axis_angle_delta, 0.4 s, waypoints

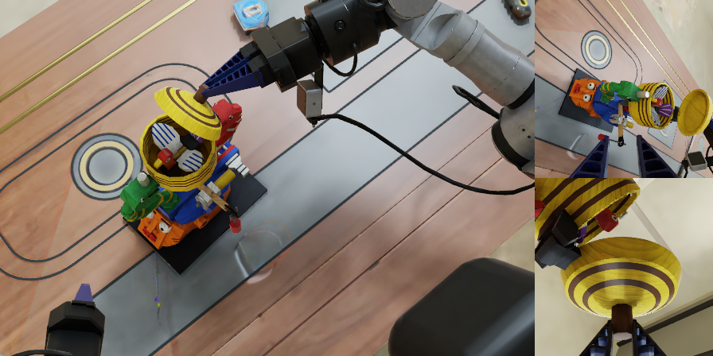R 534 -35 320, 20 96 -21, -75 29 60, 16. L 396 247 365, 69 -34 -63, 38 -58 72, 24. Camera 142 183 1201, 26 -21 -94, -63 -78 0

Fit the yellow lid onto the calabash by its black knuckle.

right position: -0.3 1.8 -0.1; rotation: -0.99 -0.12 0.02 14.3; gripper: 0.0
left position: 0.0 0.0 0.0; gripper: 2.3
